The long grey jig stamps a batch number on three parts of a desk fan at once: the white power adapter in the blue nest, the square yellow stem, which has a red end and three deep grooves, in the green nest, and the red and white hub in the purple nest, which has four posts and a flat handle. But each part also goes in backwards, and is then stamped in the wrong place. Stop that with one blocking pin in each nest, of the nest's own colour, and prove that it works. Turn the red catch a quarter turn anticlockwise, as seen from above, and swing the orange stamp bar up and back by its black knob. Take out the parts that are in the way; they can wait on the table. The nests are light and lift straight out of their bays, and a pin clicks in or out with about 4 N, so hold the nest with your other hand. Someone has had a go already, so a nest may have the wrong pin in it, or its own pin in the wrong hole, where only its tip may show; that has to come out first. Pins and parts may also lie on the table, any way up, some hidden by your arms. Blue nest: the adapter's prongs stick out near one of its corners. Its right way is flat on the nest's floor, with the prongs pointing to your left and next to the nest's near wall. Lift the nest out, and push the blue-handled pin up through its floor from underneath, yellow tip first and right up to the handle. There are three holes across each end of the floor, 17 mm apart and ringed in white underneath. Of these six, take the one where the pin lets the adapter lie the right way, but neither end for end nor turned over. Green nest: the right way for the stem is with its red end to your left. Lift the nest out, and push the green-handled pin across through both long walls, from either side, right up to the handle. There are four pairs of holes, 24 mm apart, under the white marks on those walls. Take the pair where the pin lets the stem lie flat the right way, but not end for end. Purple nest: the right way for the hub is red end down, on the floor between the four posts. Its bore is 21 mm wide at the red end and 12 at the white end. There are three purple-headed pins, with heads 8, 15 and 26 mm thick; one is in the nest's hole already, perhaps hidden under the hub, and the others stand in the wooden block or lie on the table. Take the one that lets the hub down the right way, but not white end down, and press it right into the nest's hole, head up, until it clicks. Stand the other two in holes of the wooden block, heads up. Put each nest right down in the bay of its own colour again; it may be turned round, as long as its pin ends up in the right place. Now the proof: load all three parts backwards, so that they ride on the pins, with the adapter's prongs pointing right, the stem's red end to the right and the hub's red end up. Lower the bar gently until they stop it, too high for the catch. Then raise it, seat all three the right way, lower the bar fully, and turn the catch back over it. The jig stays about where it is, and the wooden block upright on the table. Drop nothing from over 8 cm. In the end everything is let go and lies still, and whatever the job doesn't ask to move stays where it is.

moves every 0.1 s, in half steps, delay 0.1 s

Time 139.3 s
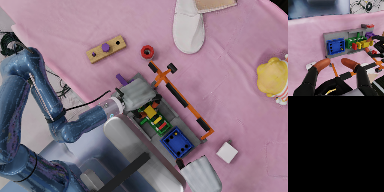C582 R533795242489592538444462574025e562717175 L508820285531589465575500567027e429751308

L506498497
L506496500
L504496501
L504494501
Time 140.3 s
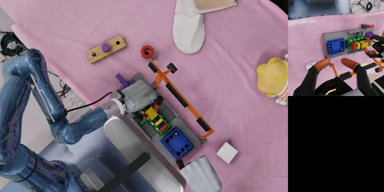C582 R533795242489592538444462574025e562717175 L509820285531589465575499566027e429751307

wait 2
L501504501499502499490
L504506501496502499490
L500512503
L499516501
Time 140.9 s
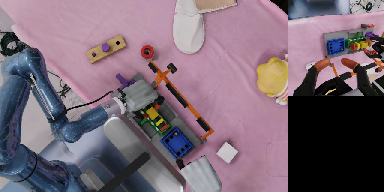C582 R533795242489592538444462574025e562717175 L510821285532588464576500565027e429751308

L497518500
L498518496
L498518496
L498518496
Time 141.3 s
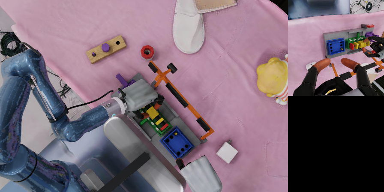C582 R533795242489592538444462574025e562717175 L510823286532588464576499566027e429752307

L497516497
L499508499
L499508499
L498508496
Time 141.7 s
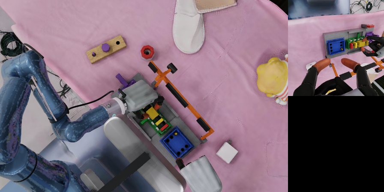C582 R533795242489592538444462574025e562717175 L510825286532588464576500565027e429753306

L498506496
L499504499
L497504500
L499504499
hold
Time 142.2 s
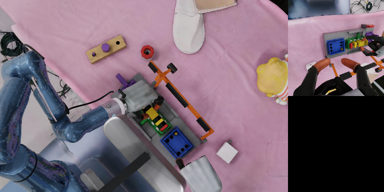C582 R533795242489592538444462574025e562717175 L509826285531588464576500566027e429753306

L500502497500500500523
L499500499500500500523
L500500500500500500517
L499500501500500500505
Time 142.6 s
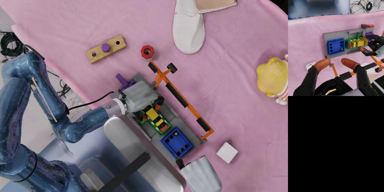C582 R533795242489592538444462574025e562717175 L509826285531588464576500565037e429753306

hold
hold
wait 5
R514510502495514509540 L497480503
R527520503491528516540 L495458509
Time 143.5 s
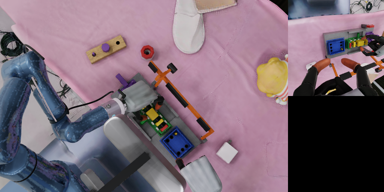C582 R535796242488592538447462576043e562718174 L509825285531588463576500565037e427752307

R531528502489528517520 L475448515498496496500
R527526503491524516507 L458448513496494493500
R528524505495520511505 L451458512496494496500
R528524505493520513500 L457460526499494499500
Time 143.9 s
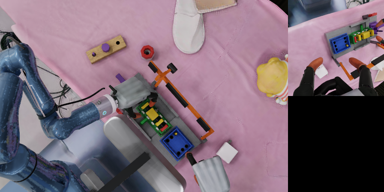C582 R541801243485593534466463586060e562722172 L502815287535586462574500567037e421746311

R533526506492522514500 L459460538500492503500
R531524505493520513500 L463464542501492501500
R531526505493520510500 L473472552501494501500
R533528506493522513500 L477478563503494503500
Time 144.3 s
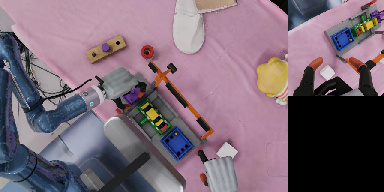C582 R547806244481593532483465592060e562726171 L495808295536586463571501570037e414737314

R530526503493522513500 L481480564504494504500
R531526505492520512500 L486474558500494503500
R533528506492522514500 L492464558497494500500
R531526505495520511500 L493464557499494499500
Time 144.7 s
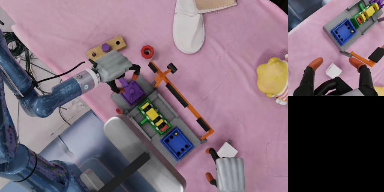C582 R554811245477592530501469595060e562729170 L491802308536586465567502574037e410723316

R530528503493522513500 L513458545499500499500
R534530507492524514500 L532452536499504499500
R528528505493520513500 L536452528
R530528506493520513500 L549476521504512501500
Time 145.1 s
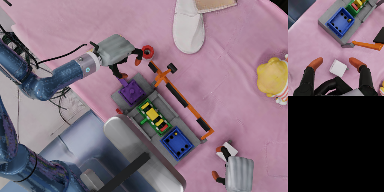C582 R561816246473592530518475595060e561732170 L495793315537586464568502573037e411710317

R536532506492524514500 L564494519509522503500
R528526505493520510500 L556496511509520503500
R528530505492522514500 L526498505504510501500
R534536507492526517500 L507498501
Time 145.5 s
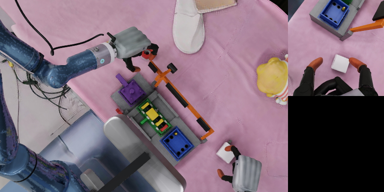C582 R568822247469590530536482592060e561734170 L504793318531588464576500565037e416706317

R523526505493516510500
R516522507495514509500
R520522508495518511500
R517524505495518511500
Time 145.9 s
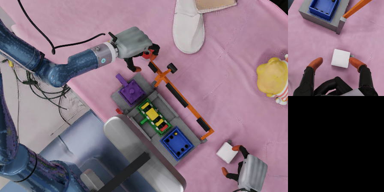C582 R573827247466589530549490586061e560736171 L504793318531588464576500565037e416706317

R511516505496512507500
R506514505496510507500
R506514505496510507500
R502514504497510506500
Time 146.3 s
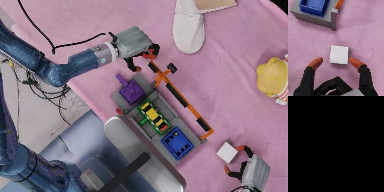C582 R576830248464588530557495582061e560738172 L505792318531588464576500565037e416706317

R499512504497508506500
R499512504499506507500
R500512506497506506500
R503510506497508506500
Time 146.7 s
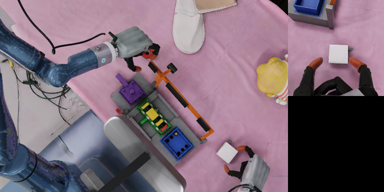C582 R576833248462587531562499579061e560738173 L505792318531588464576500565037e416706317

R499506504499506504500
R496504502
R494502503
R497500503
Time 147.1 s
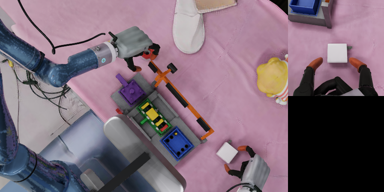C582 R576834249462587531564500577061e559739174 L505792318531588464576500565037e416706317

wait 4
R497508503
R499514504
R500514503
R501512501
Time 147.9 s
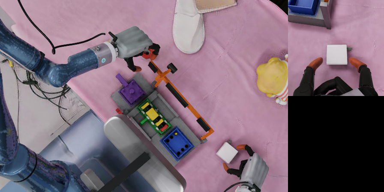C582 R576835250461587531564501577061e559741174 L505792318531588464576500565038e416706317

R500512500
R500512500500502500500
R500512500
R501508501500502500491
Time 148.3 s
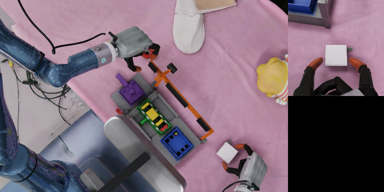C582 R576837250461587532564501577061e558743175 L505792318531588464576500565038e416706317

R501504501500502500491
R501502499500500500460
R501502499500500500460
R503502497500500497460
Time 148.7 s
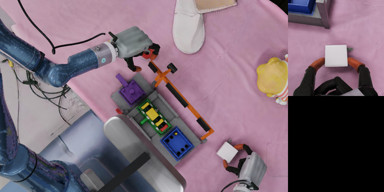C582 R575838251461586532564501577050e558743175 L505792318531588464576500565038e416706317

R503502497500500497460
R501502496500500500460
hold
hold
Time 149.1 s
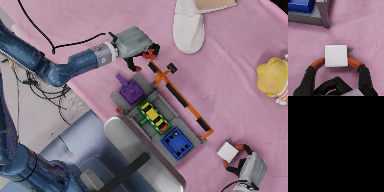C582 R576838251462587532564500577050e558744175 L505792318531588464576500565038e416706317

hold
hold
R500490500 L495478479491500495525
R500480500 L490456461480500489525
R500474503 L489454459480502489513
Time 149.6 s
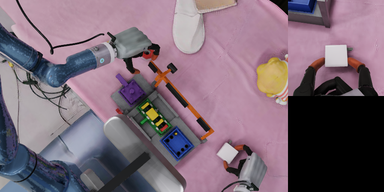C582 R575837250462587531564501577050e558742174 L504788314535583457576502565058e413704316

R494468503510504510490 L491474451481504491505
R487462502518508519490 L494488434478504488500
R490468499518508516490 L495494438480502489500
R486468498518506516490 L504506440480502489500
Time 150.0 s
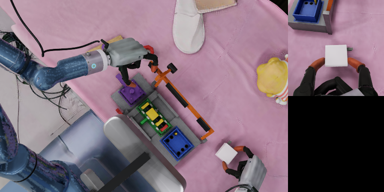C582 R573832249455580540567501574050e559740171 L502784303540574446577505564060e407705315

R476466497519508518490 L513516436478502488500
R477470495518508516490 L513520436478502491500
R474470495519506518490 L512518437483502492500
R473468494519506518490 L516518433483502492500
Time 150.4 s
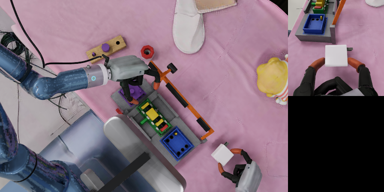C582 R568826248447568551571501571050e558741166 L505787291544563436578508562060e406717316

R473470494518508516490 L516518433483502492500
R472470495518508516490 L518514434484500491500
R470468494520508519490 L519512433484500491500
R467472494519508518490 L518510434483502492500
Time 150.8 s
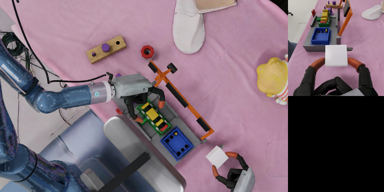C582 R562821245443554561574503567050e557743162 L509790277548551429579510560060e409730315

R467474494519508518490 L525514441483502492500
R466470495519508521490 L535520442481500491500
R469472495518506519490 L533520444483500492500
R467472494519506518490 L538524451483502492500
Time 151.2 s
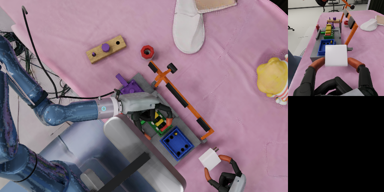C582 R556816243440538570577505563050e554747157 L515793266550539423580513558060e413744311

R464474494519508518490 L547530456481502488500
R464476494518508519490 L545530457483504489500
R466474495518508519490 L544528456483504489500
R466474495519508518490 L548524457483502489500
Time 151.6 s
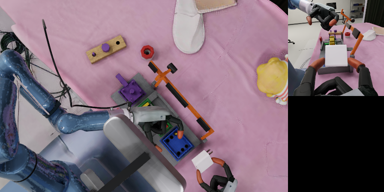C582 R549812242440522577580508560050e551751154 L525800259552524418581515556060e417755304

R467476497519506518490 L542522458484502491500
R482484499512504511490 L526512472490502493500
R482482499512506511490 L508504486
R475478501516506515490 L501500496
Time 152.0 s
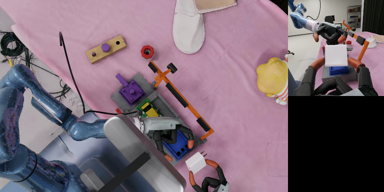C582 R545809241442509581581510557050e548755152 L530803253552516416583515554060e420762299

R470478502516506518490
R480484501512504511490
R486486503510504510490 Le510494507
R489488506510504510490 Le512494508
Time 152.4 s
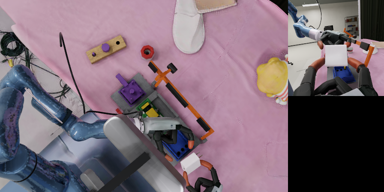C582 R540807241444497583582513556050e545759151 L530802253552515416583516554060e420762298

R490490507510504510490
R490490507509504508490
R492488506507504507490
R493488507509504505490
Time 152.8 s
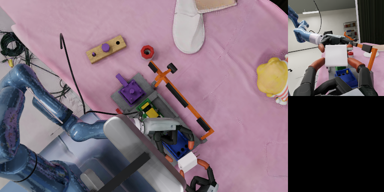C582 R537806242446490584582516555050e542761151 L530803253552516416583515554060e421762299

R493488507510504507490
R496490504507502504490
R500492503
R504494501
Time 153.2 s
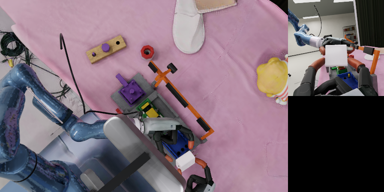C582 R536805242448486584582516554050e541763152 L530803253552516416583515554060e421762299

R504494501
R501494501
R501492501
R501494501
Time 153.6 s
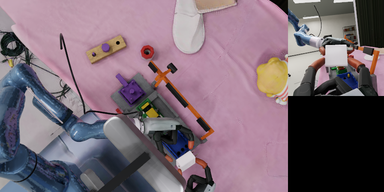C582 R536805242448485584583516554050e541763152 L530803253552516416583515554060e421762299

hold
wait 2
L504500493
L507502487
L507502484497500500500
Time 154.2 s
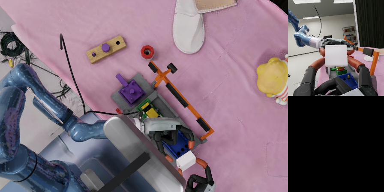C582 R536804242448485584583516554050e541763152 L531803252552516416583515554060e422762299

L507502484
L507502484497500497500
L505502483
L502504486e514500500
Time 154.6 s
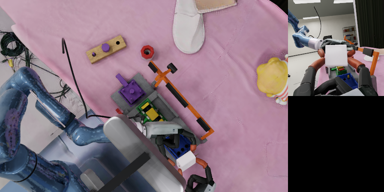C582 R536804242448485584583516554050e541763152 L532803249552514416583516554060e424763297

L503500491499500501490e517496505
L501500496500500500490
L501498499500500500460
L501500499500500500460
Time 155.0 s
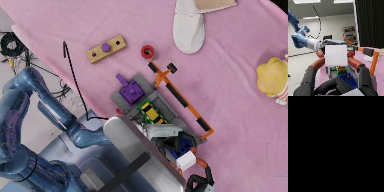C582 R536804243448485584582516554050e541763152 L533803248552514416583516554049e425764297

L500500497500500500460
L500500497500500500460
L500500497500500500460
hold
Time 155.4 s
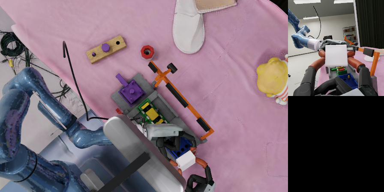C582 R536804243448485584583516554050e541763152 L533803248553514416582516554049e425764297

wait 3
R500500500500500500523
R500500500500500500523
R500500500500500500517
R497502500499500501506
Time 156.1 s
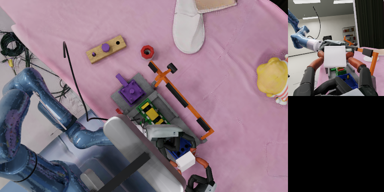C582 R537804242448485584583515554059e541763152 L532804248552514416583516554049e425764297

hold
hold
hold
hold
